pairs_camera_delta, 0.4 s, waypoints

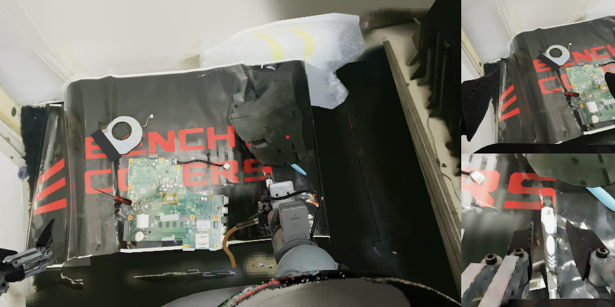R 86 76 1061, -10 -39 91, 99 -16 4, 30. L -326 96 808, 13 -60 79, 99 17 -4, 92. Camera 1068, 0 -31 -95

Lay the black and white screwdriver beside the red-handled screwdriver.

R: position x=-2 y=+2 z=+18 rotation rx=+0.0 ry=-0.1 rz=-0.1 grip=+1
